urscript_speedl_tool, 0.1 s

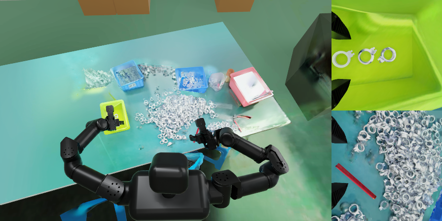R 180 1153 465, -21 85 49, 92 1 39, 65. L -401 1284 609, -7 92 40, 98 0 17, 66. Camera 1307, -2 87 49, 100 2 0

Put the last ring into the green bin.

speedl(in_tool([0.000, 0.000, 0.000, 0.00, 0.00, 0.00]), a=5) # right
rq_move(77) # right
speedl(in_tool([0.078, -0.002, -0.160, 0.01, 0.03, -0.01]), a=5) # left
rq_move(76) # left
